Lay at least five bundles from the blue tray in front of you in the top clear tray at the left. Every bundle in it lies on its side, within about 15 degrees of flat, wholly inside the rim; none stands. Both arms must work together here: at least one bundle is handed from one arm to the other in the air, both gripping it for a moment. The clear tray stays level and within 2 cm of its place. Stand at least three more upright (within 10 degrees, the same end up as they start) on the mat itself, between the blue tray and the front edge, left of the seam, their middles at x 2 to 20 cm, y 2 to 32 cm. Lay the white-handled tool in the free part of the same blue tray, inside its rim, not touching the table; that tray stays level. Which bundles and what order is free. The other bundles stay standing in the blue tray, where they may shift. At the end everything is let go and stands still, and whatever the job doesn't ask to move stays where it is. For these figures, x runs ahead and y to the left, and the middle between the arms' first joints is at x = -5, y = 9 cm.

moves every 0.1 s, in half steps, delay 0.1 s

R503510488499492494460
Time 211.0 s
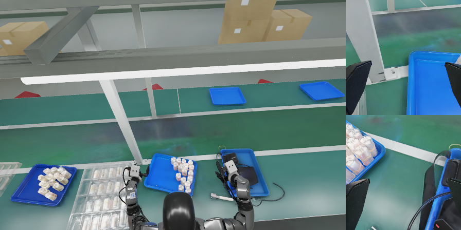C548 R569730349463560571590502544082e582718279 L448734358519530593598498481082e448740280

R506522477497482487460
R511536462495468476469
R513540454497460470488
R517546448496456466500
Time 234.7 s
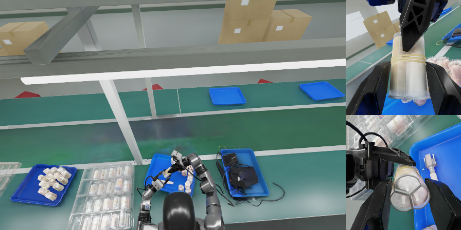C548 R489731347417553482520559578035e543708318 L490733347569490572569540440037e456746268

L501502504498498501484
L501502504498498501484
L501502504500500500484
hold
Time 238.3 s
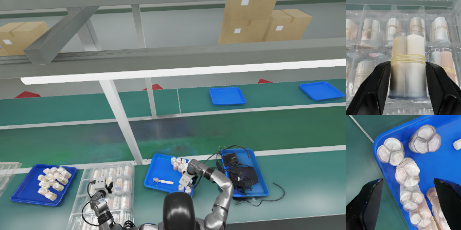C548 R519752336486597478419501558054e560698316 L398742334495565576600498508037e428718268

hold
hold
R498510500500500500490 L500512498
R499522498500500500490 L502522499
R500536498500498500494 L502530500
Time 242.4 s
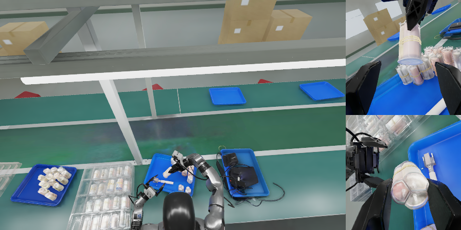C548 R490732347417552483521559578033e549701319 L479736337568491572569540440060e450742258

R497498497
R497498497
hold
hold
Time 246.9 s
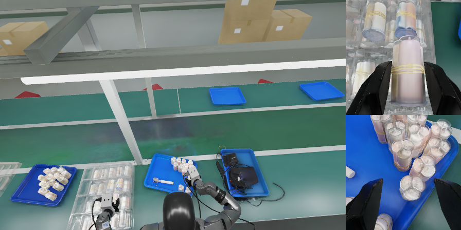C548 R522751347469570565591501542054e572723296 L414741311496565576600497507035e435718241

R504500501 L493494496
L493494496
L492492498
L496494499
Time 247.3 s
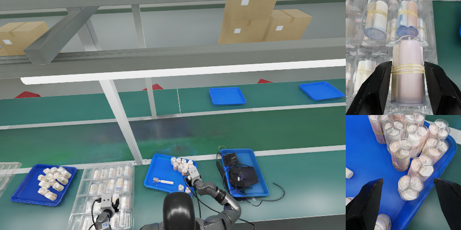C548 R523751347470570565591500541054e572723296 L413741311496565575600498508035e435717241

L498496500
hold
hold
hold
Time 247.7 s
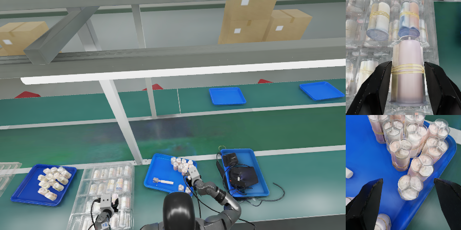C548 R523751347470570565591500541054e572723295 L413741311495565576600498508035e435717240

R501508502500500500491 L500512500
R502514507500500500491 L500522500
R502532507500502500495 L500532500
R501548504 L500534500
R500552502 L500532500
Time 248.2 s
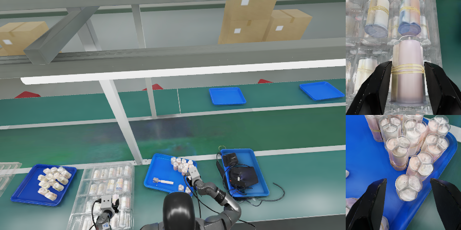C548 R523756347470570565591501540046e571724294 L413745311495565576600499508035e436718240

R500548502 L500532500
R498536501 L500530502
R498528501 L501530502
R498516501500498498474 L502520500
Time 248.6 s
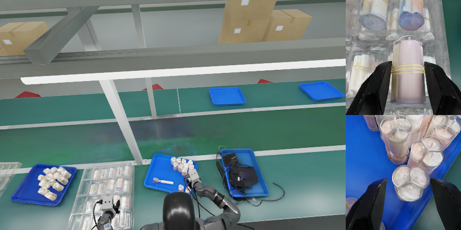C548 R524763347471570565592501540046e571727292 L413749311495565576600499508035e437720240

R498510500500498500474 L502512500
R496506499500498500486 L502504500500502500514
R497504497500500500486 L502502500500500500507
R497476497498498500486 L503472497
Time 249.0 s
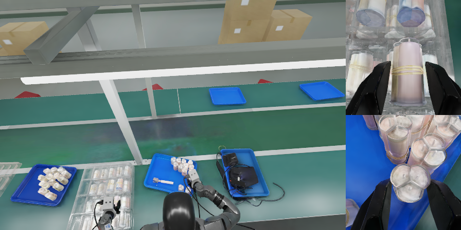C548 R524763348471569566591500540035e571726293 L413750311495565576600499507044e437720240

R493446496 L504444493
R467424498494482517490 L535434517515514508518
R445420499488468532490 L568442543528528513518
R433432498484458539490 L590460561538536520510
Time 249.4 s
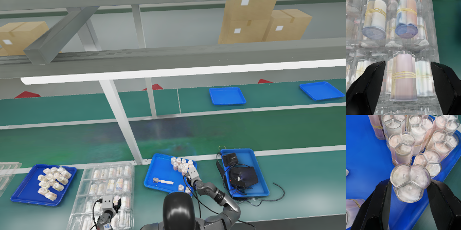C548 R519753348460569561587507548035e571723296 L417741313497559581600502501058e438721240

R429442497482456541490 L600474570539540524500
R431448498482456541490 L607486569542540522500
R432448500482456541490 L615488567543542519500
R430448500484458541490 L627494555545542509500
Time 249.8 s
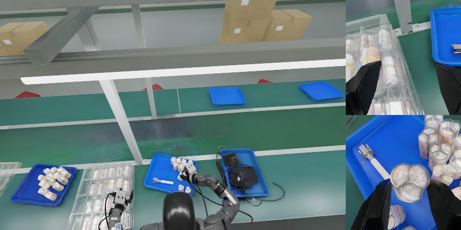C548 R506743347430560538565533568035e569718303 L434737325511537592597517481059e442728241

R432452500484458539490 L639496548545542503500
R435454499482458539490 L648498536545542492500
R438452501483458537490 L652500526545542486500
R450460502486466532490 L652504518542542479500
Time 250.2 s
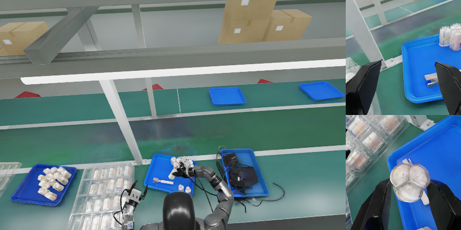C548 R494735347411543511535553577035e562715309 L457736333532510594592522466059e449737245

R462470505490474524490 L653502514542544479500
R479482503494486515490 L629500511535538484500
R491488504498494508490 L606500505528530486500
R496490501 L568500500514520491500
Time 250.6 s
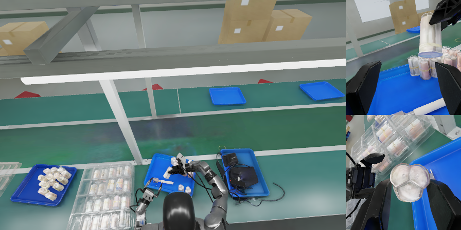C548 R489732347406535499522560577035e557713313 L477737336550486586586522454059e457743250

R496488501 L540498497507512496500
R494488501 L524494495503508497500
R494488501 L519492496503506497500
R496490501 L517492498503506497500
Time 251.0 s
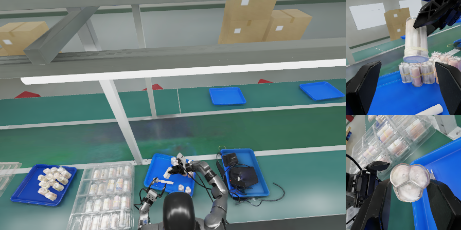C548 R489732347406534499521560577035e557713313 L480737336552484584585522452059e459744252

R496492501 L517492498503506497500
R498496501 L513492499
L509496498
L504496499
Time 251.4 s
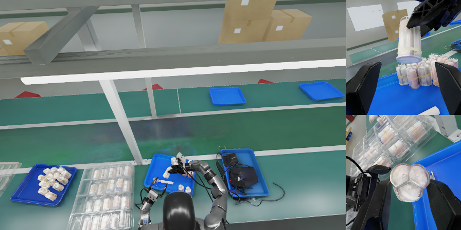C548 R489731347406533499520560578035e557713314 L482737335554483583584521450059e459744252

L502496500
hold
hold
hold
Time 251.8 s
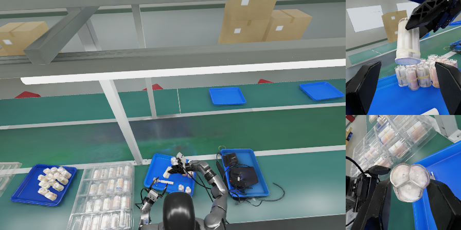C548 R489731347406533499520560578035e557713314 L482737335554482582584522450059e459745253

hold
L512496517
L525492535
L534494547498498501491
L535500550493498502491
L530504544493498502494
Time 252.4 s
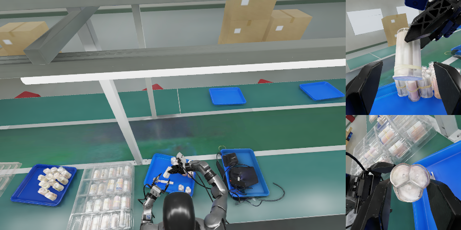C548 R489731347406533499520560578035e557713314 L487733342554480582584522450052e461746259

L526506539493498502500
L515508524496498501470
L505508514496500501470
L501508504498500501483
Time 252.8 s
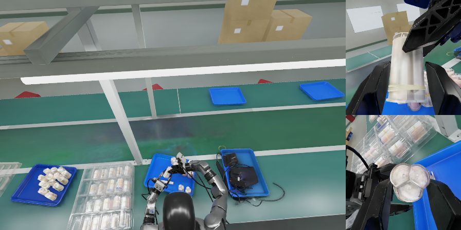C548 R489731347406533499520560577035e557713314 L490733347553482583584521450035e462747264

L503506503498500501486
L503506503498500501486
L501506502498500501486
L501506502
L500506502
R500498498500500500521 L500506502
R500496498500500500521 L500504502
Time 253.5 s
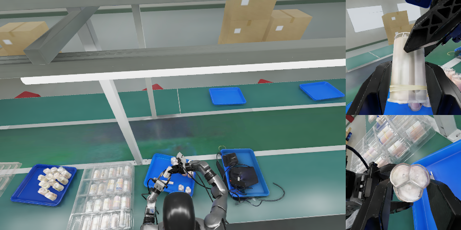C548 R489731348406534499521560578040e558712313 L490734348553483583584522450035e462747264

R528492494503498497514 L469504492492494500490
R558490498506498491500 L438498483488490499490
R558508483516490475500 L390496471476480496490
R544534472524484461500 L362492467472476495490
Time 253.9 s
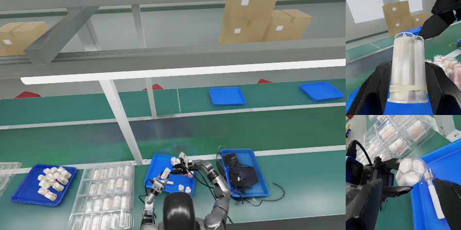C548 R495729346407537498521555581054e561710312 L481737345549493587586518453035e458746260

R534554463531478450500 L347492461468472496490
R531556464535478449500 L343490460468472496490
R533558467535480447500 L345490452466470498490
R534556469535480447500 L345492444464468497490
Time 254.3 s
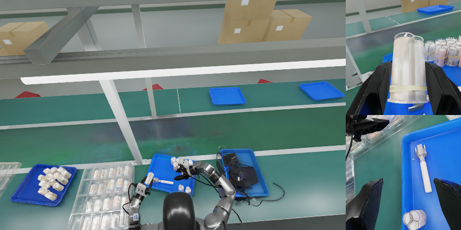C548 R500736339422562495520533592054e565707311 L455738338534514593593507465035e450740252

R534564469535480447500 L350494431459464498490
R536574470537482447500 L352494421457462500490
R534572477531486456500 L361494411453460499490
R530564485525490465500 L364492407453460499490
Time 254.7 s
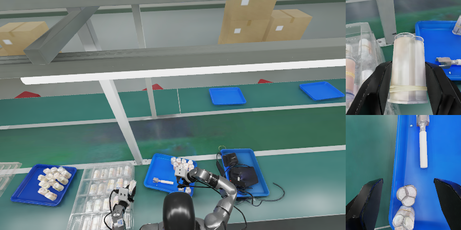C548 R504746332442582500511508599054e565705311 L430740325515541590599500484035e441731246

R523542497515496479500 L363496411457460500490
R514524501507500489500 L359498421461462501490
R511512507503504495500 L374500449475472502490
R510510509503504497500 L389502473487482503490
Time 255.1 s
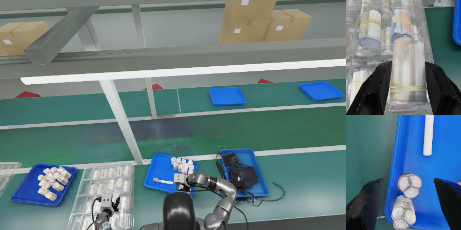C548 R506750331449586503509502600054e565706311 L409742311500564577600496503035e435721243

R509510506503504497500 L431498489497490503490
R509508506 L463494493501494504490
R507506506 L486488499503498505490
R505504505 L489484502503500505490
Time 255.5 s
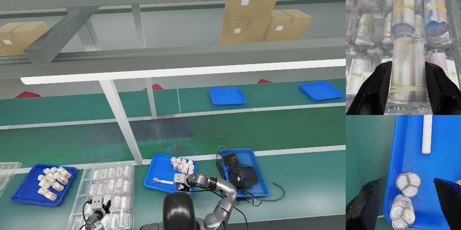C548 R506751331449586504509501600054e565706311 L402744310497566575600496507035e433718245

R503502503 L489484502503498505490
L487484501503498505490
L489484502505498505490
L494490501
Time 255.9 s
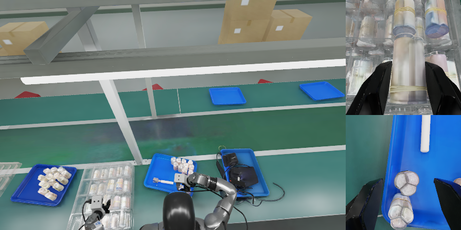C548 R507752332450587505510501599054e565706311 L401742310496565576600497508035e433717245

L496494499
hold
hold
hold
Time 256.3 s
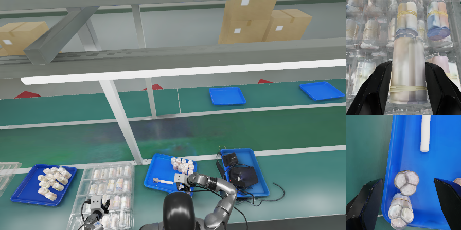C548 R507752332450587505510500599054e565707311 L400742310495564576600498508035e433717245

hold
R500510500500500500491 L500512500
R500520500498500500491 L500524500
R500536500500500500495 L500532500
R498544500 L500534500
R496546499 L500532500
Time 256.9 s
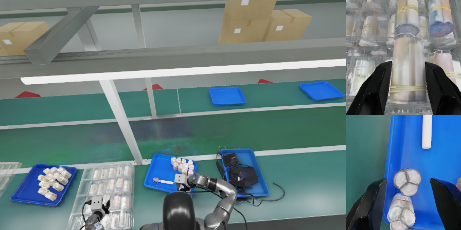C548 R507757331450587504511502599046e565709310 L400745310495564576600498508035e434719245

R495544503 L500532500
R496534501 L500530500
R498524501 L502530500
R498512500502498500474 L502522500
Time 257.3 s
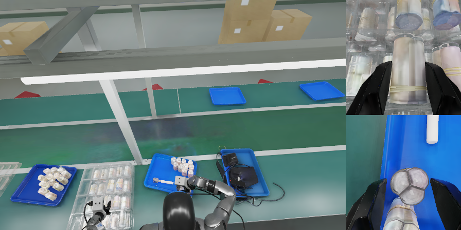C548 R507763332450587505511501599046e565712309 L400750310495564576600499508035e435721245

R496508499500498500474 L502512500
R494504499500498500486 L502504500498500500514
R497504497500498500486 L502502500499500498507
R497478497500498500486 L504472499
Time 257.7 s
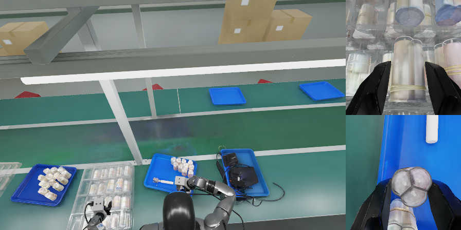C548 R507764332450587505511501599035e565712309 L400751309495565576600499508043e435721244

R497452497 L505440495500502500500
R481422510487504511490 L551432519515514508519
R464410522474510524490 L594442543528526513519
R453416534461516532490 L630460566537536519510
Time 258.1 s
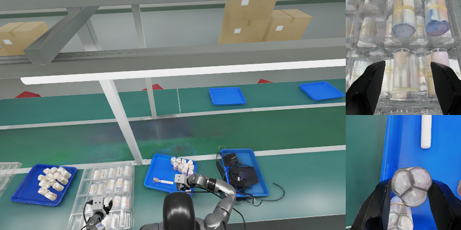C548 R505754334447585502514507599035e563708312 L407742312497559580600502502059e436722243

R448424535457518535490 L638470575538540523500
R449428539456520537490 L649482575540542520500
R451428542456520537490 L649486571540542520500
R453428542459520535490 L654490560543542510500
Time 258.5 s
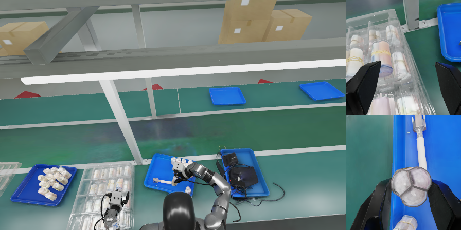C548 R497743340431572488521535591035e557705316 L430738324510538592597517482060e443731243

R453428542460518536490 L660492551545542503500
R461440534468516529490 L661496539546542490500
R471452528474512524490 L664494529547544485500
R482468516486506515490 L661496523546544480500
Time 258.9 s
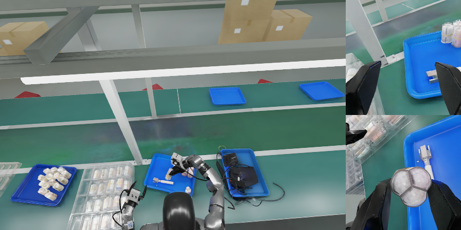C548 R490734346419556482522557579035e549702319 L455737332531511594592522467060e452739246

R490480508496502509490 L661498516544544478500
R496490501 L637498511537540482500
R494490499 L614498507528534484500
R495490497 L572498501516522492500
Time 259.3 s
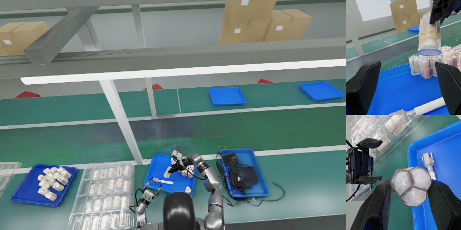C548 R489733347417553482522559578035e547701319 L477737336550486586586522454060e460744250

R495490497 L542498498508512494500
R495490497 L526496496503508497500
R498492500 L521494497501506496500
R500494502 L519494496501506496500
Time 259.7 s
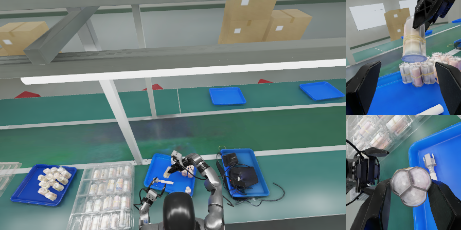C548 R489732347417553482521559578035e547701319 L480737336552484584585522452060e462745252

R500496502 L519494498501506496500
L515494497501504496500
L509496498
L504496499
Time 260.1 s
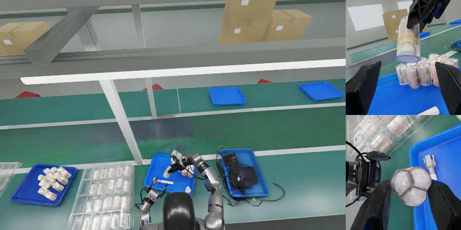C548 R489731347417552482520559578035e547701319 L482737335553483583584521450060e462745252

hold
hold
L512496517
L524492537
L533490549500500502491
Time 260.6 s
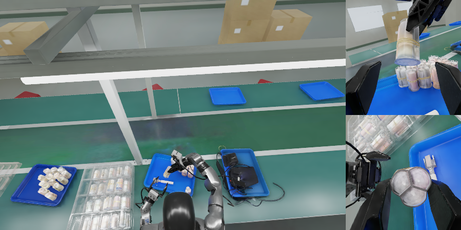C548 R489731347417552482520559578035e547701319 L484735338554481582584522450060e463746255

L535494552498500501491
L530498546498500501494
L523500541
L515504524498500501469
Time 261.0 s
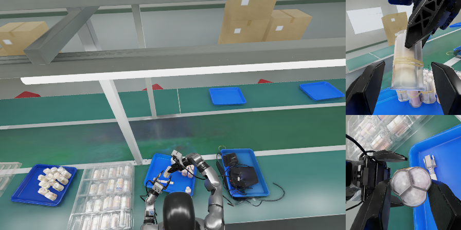C548 R489731347417552482520559578035e547701319 L489733346554481582584522450051e465748262

L507504512498500500470
L503504505498500500483
L501502504498498500485
L501502504498498500485
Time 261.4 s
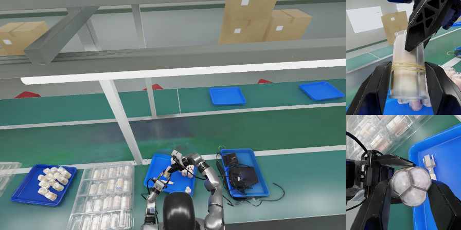C548 R489731347417552482520559578035e547701319 L490733347554482582584522450036e465748264

L501502504498498500485
hold
R499498498
R499496498498500501520
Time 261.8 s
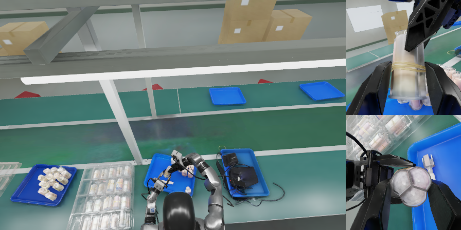C548 R489732348417553483521558578035e547701319 L490734348554483583584522450036e465748264

R499496498498500501520
R525486500502496500514 L472500487494496501490
R552478504507494498500 L443500472490492500490
R562498490521478491500 L402500454480484499490
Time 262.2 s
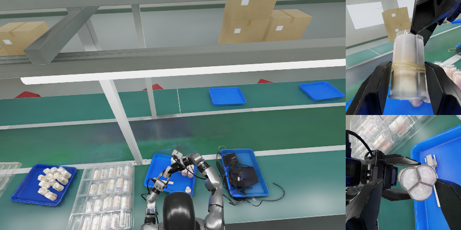C548 R492728347416551480517559579054e549700319 L486735346551487585585520451036e463747261

R558524475530464485500 L378498444474480498490
R550540463537454482500 L363496438469476499490
R549548460540454481500 L359494437467476498490
R547548460541454483500 L357494437467474498490
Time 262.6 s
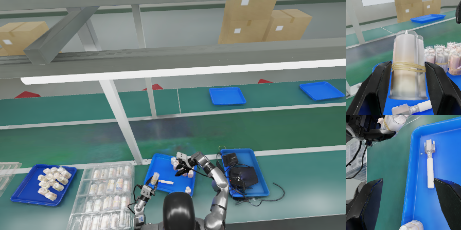C548 R502732342426562473501541591054e557699317 L464737336539505592591511461036e456743251

R546546462541452483500 L355496436467474498490
R546546462541452483500 L353498438466472498490
R546548462541452483500 L350498439463470499490
R549560460541454483500 L346500440459466498490
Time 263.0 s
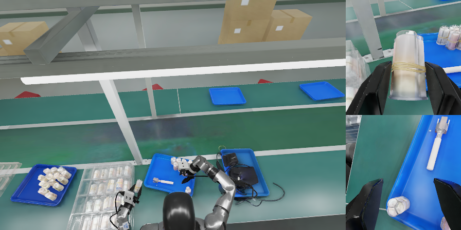C548 R509739335441575470476520595054e564699313 L439738326525526593596503474036e448735244

R549568460541454485500 L344500438459466498490
R541564467534462488500 L342500437459464498490
R531554475529468491500 L340500437459464498490
R519534488518482494500 L341500443463466499490
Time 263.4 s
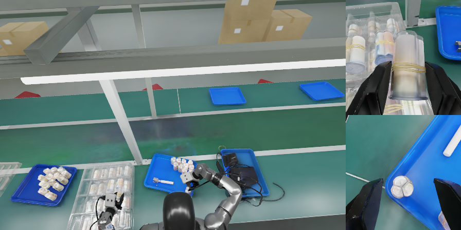C548 R516749328454585473454504589054e570700309 L414740316509550586600498491036e438725244

R511518497509494496500 L340504447465468500490
R507508504 L368508460477476501490
R507508504 L394510472485484503490
R509506506 L440506483494492501490
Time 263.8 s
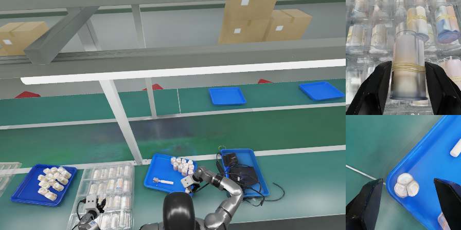C548 R517751327456586474451501587054e570701308 L391742310498564577600497506036e430716249

R509506506 L468498488497496503490
R505506503 L489492493
R503504503 L492484500
L492484500
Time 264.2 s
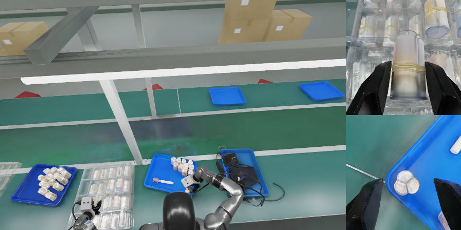C548 R517751327456586475452501588054e571701308 L388744309496565576600497507036e429714252

L492484500
L494486501
L496490499
L498494500
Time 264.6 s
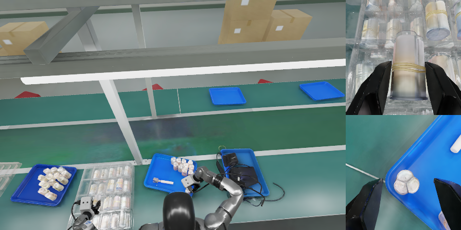C548 R518752327456587475452501588054e571701308 L388742309495565576600498508036e429714252

hold
hold
hold
R502510500500500502493 L500510500
R502520499500500502493 L500522500
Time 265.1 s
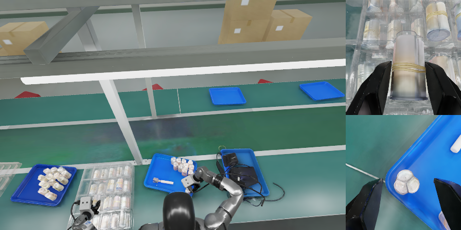C548 R518752327456586475452501588051e571702308 L387742309495564576600499507036e429714252

R500534498 L500532498
R499542498 L499538496
R496546499 L500536498
R498544500 L500534500
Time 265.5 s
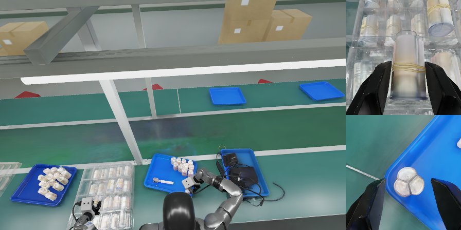C548 R518759328456586475453501588048e570705308 L387746309496564577600499507036e429716252

R498534500 L500534498
R498524500 L500532498
R497512497500496500472 L500524498
R497506497500496500472 L500514500
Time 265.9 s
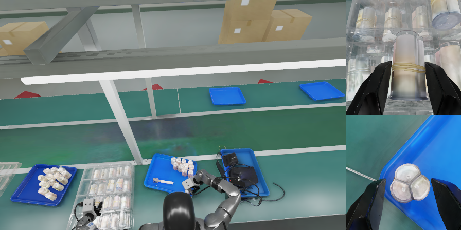C548 R518764328456586476453501588035e569707308 L387751309495564576600499507036e430718253

R497504495500498500485 L500508498499498498514
R497504495500498500486 L500504498500498498507
R497474495498498500486 L501482496
R497444495 L501460494
